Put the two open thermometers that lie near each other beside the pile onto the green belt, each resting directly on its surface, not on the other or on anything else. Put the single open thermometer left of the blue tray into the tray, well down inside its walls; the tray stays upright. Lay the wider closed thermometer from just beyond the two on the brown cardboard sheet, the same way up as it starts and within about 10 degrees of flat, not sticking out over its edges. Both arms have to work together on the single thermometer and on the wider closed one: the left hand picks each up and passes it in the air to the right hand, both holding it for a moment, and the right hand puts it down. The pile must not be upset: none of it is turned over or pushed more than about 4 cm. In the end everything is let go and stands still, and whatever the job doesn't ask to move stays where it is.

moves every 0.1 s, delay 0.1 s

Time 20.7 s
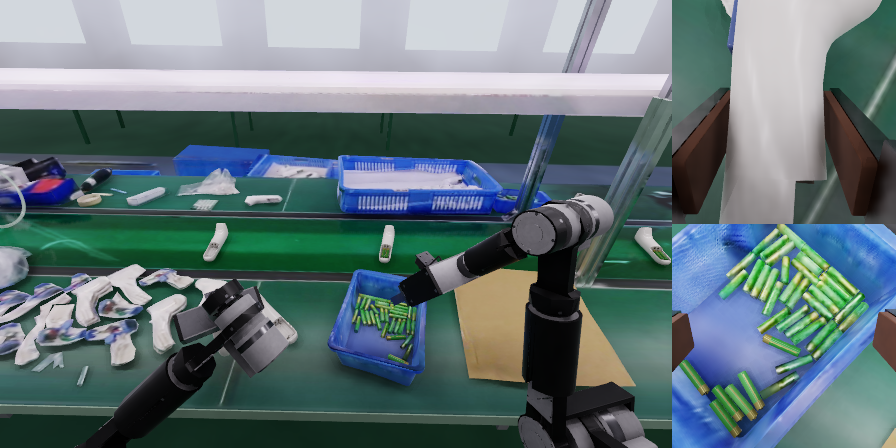C531 R537612367472582550587501549074e581629309 L437635370468578553585500552035e411640304 E500532

L500495501
hold
hold
L499494515500501500490
L499488531500502500490
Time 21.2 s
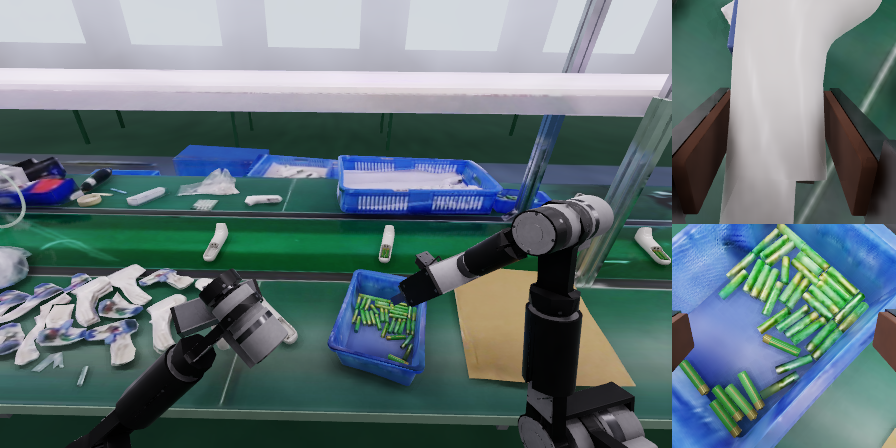C531 R537612367472582550587501549074e581629309 L437633375469578554586500551035e410636309 E500532

L497491544500506500490
L496495553500509500490e476479524
L495498554500510500490e472478524
L494500555500511500490
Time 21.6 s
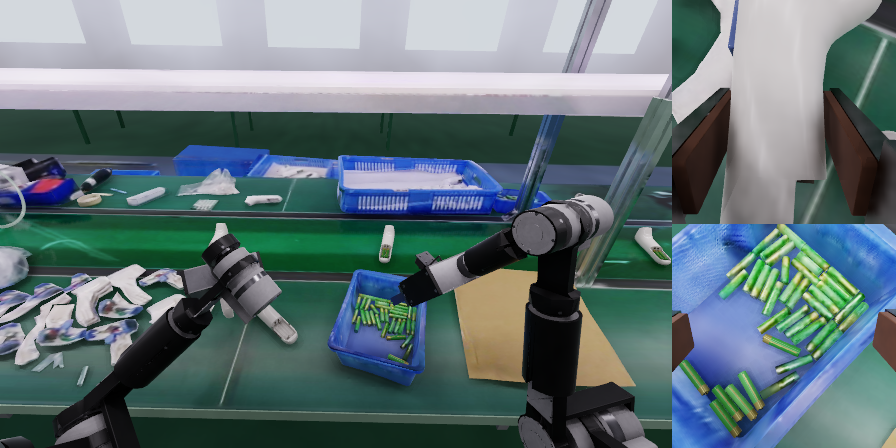C531 R537612367472582550587501549074e581629309 L437632394476579557592499540035e405629316 E500532

L494501553500511500490
L493502553500511501490
L494501553500512501490
L495500554500512500490
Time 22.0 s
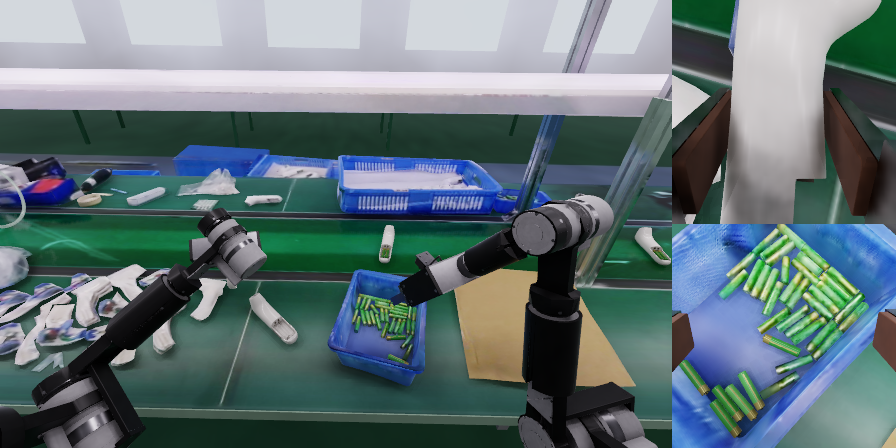C531 R537612367472582550587501549074e581629309 L436633422489579561598500519035e397618324 E500532

L494502555500511500490
L494503554500511500490
L496509552500509500490
L496514550500506500490
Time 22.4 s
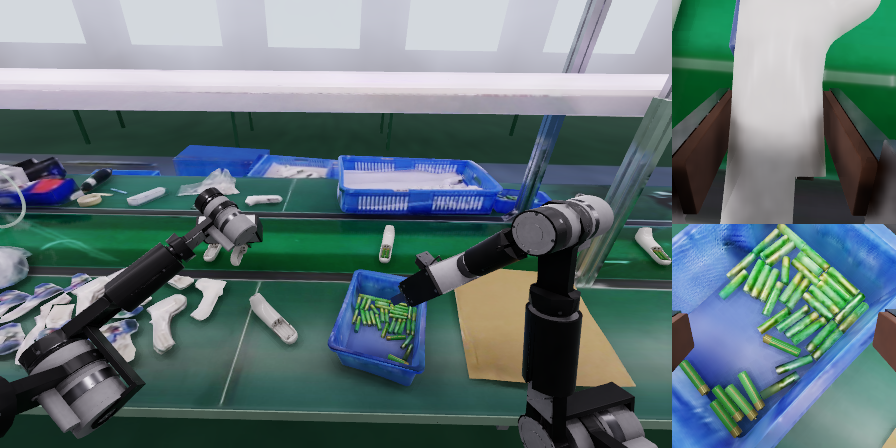C531 R537612367472582550587501549074e581629309 L434636443497579562600500505035e395608330 E500532

L496522542
L497525534
L498521521
L499516511
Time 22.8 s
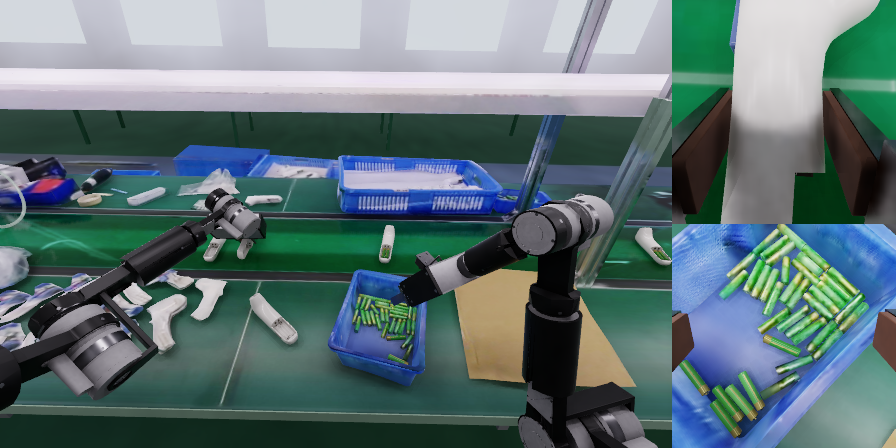C531 R537612367472582550587501549074e581629309 L433647458499579561600500502035e401596334 E500532

L500509505500500500525
L500501501500500500525
L500500500500500500511
hold
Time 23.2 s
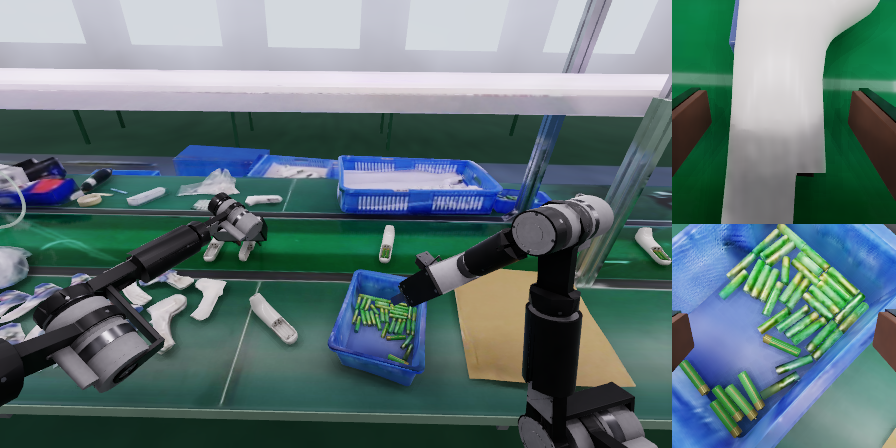C531 R537612367472582550587501549074e581629309 L433648459499579561600499502059e402595334 E500532

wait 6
L500484491
L500468482
L502461474499498500500
L505457468498497499500
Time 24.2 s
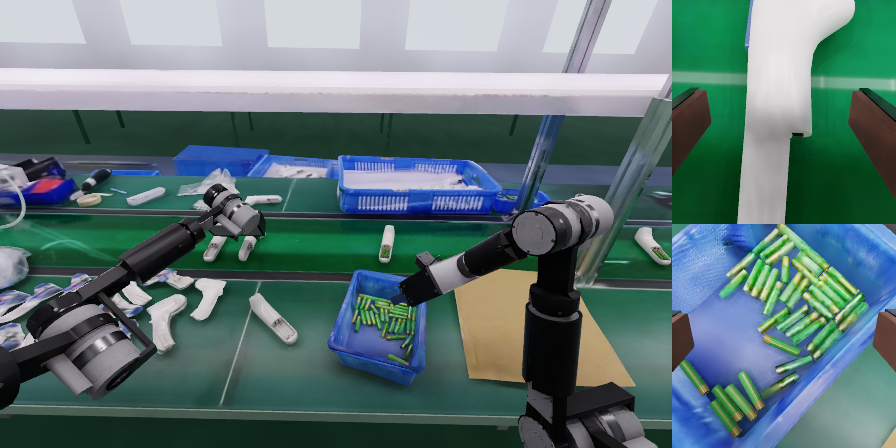C531 R537612367472582550587501549074e581629309 L434634449497580560600500504059e400598333 E500532

L513469459495491497500
L518484452491485496500
L522492449489484495500
L523496448489483494500
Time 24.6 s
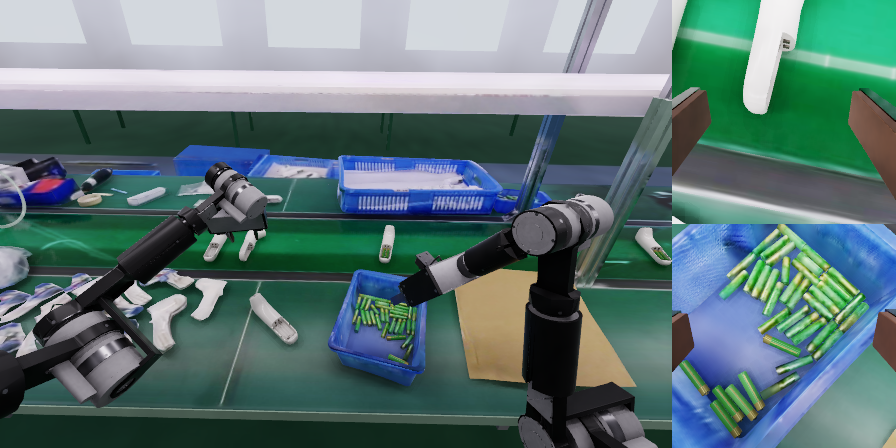C531 R537612367472582550587501549074e581629309 L441627428490588546596496527059e405600332 E500532

L524497447488482495500
L525497447488482495500e521495497
L525497449489482494500e517496497
L522497449488482495500
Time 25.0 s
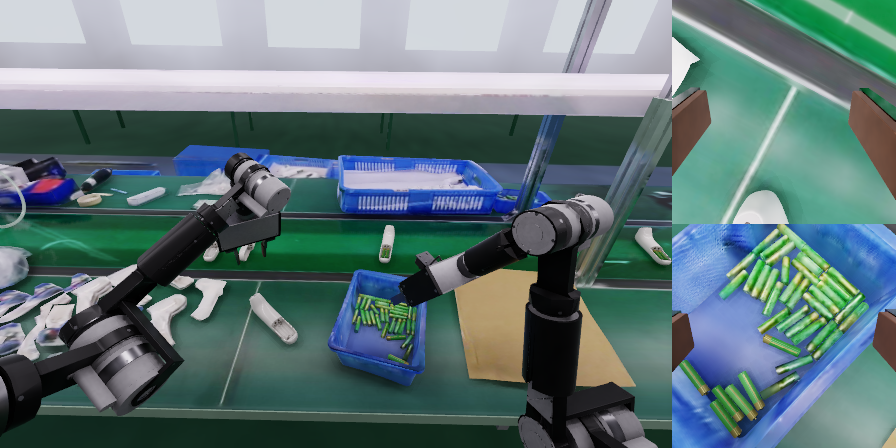C531 R537612367472582550587501549074e581629309 L449626407487595528586496552059e415600330 E500532

L523501449488483495500
L523505452489483495500
L515520469493490496500e501513494
L507533489498497498500e484518498
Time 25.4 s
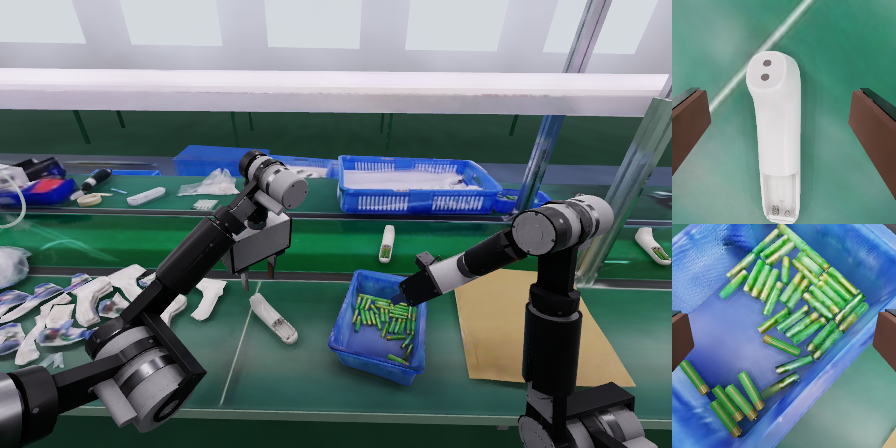C531 R537612367472582550587501549074e582629309 L458632388490599510572500570059e422603326 E500532

L499521496
L499504498
hold
hold
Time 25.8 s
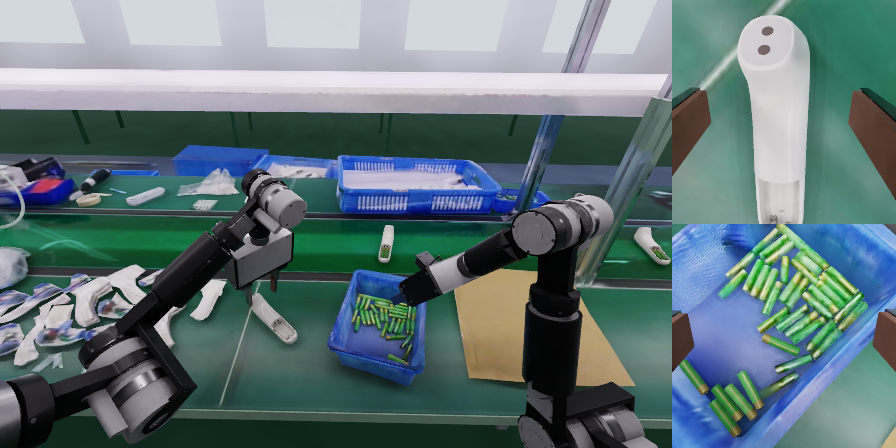C531 R537612367472582550587501549074e581629309 L458635387490599510571500570059e419606326 E500532

hold
L501512499496500496500
L501524499492500492500
L499523499494500494500
L499519499497500497500e482503504
L500517499498500498500e480500506
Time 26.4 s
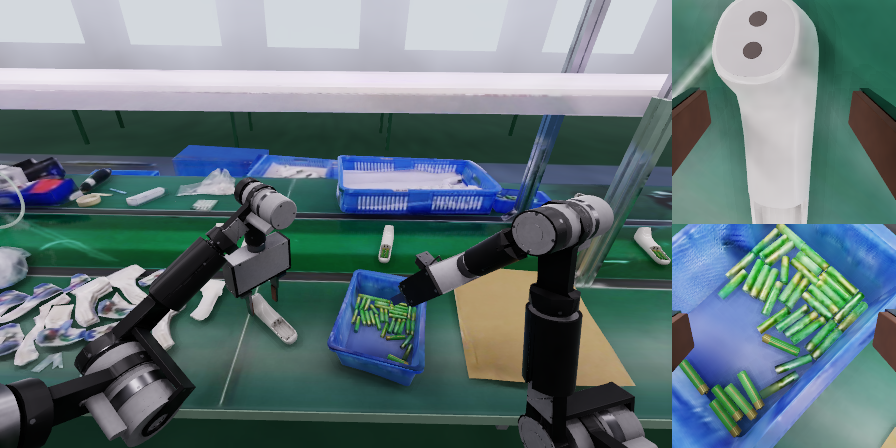C531 R537612367472582550587501549074e581629309 L459645386499600501571500570059e416609326 E500532

L498516501498500499500
L499509500499500500463
L499502500500500500463
L500500500500500500485
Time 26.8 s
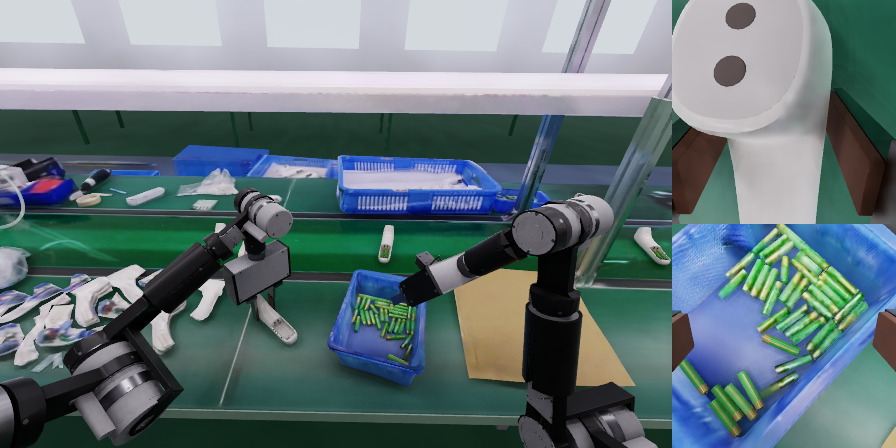C531 R537612367472582550587501549074e581629309 L458649386499600500571501570036e412609327 E500532

L500500500500500500487
L500500500500500500487
L500500500500500500487
L500487500
L500475500
L501470501e494479511
